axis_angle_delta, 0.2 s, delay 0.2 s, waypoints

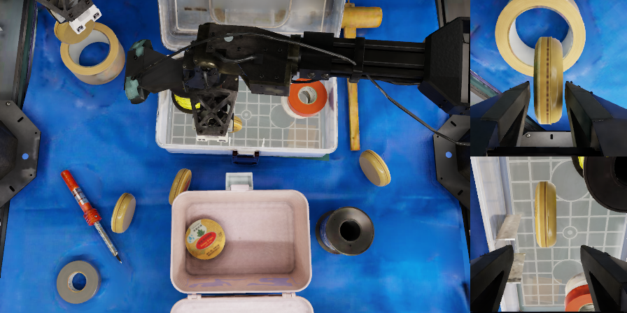R 62 35 129, 0 0 -100, 100 -3 0, 49. L 202 271 172, -1 1 -100, -71 -70 0, 21. Camera -164 5 794, 21 0 -98, 1 -100 0

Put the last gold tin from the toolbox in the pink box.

right position: -0.2 0.1 -2.5; rotation: 0.75 -0.14 -0.65 0.1; gripper: 4.8
left position: -4.0 -0.8 1.1; rotation: 0.12 -0.09 -0.99 0.3; gripper: 0.0
